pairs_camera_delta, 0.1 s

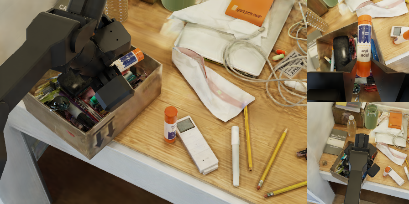R -95 -57 973, 22 18 96, 57 78 -27, 21. Camera 932, 0 -56 -83

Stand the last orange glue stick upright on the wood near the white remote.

position x=+9 y=+2 z=-12 rotation rx=+7.1 ry=+2.0 rz=+11.9 grip=-11
